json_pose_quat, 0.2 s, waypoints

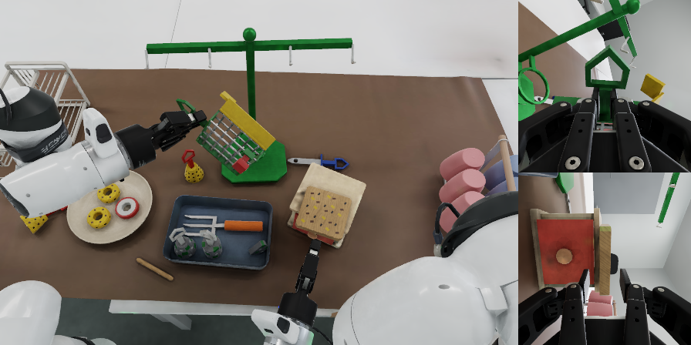R 243 -114 118, 95 -30 1, 0 1 100, 40. L 438 138 323, 64 -75 -16, -19 -36 91, 13. Camera -14 -2 856, 52 2 -85, 3 -100 0
{"right": {"position": [0.243, -0.114, 0.118], "rotation": [0.574, 0.568, 0.417, 0.417], "gripper": 0.040}, "left": {"position": [0.438, 0.138, 0.323], "rotation": [0.552, 0.752, 0.121, 0.338], "gripper": 0.013}}

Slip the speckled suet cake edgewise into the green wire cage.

{"right": {"position": [0.256, -0.117, 0.119], "rotation": [0.575, 0.575, 0.411, 0.413]}, "left": {"rotation": [0.552, 0.753, 0.122, 0.337], "gripper": 0.000}}
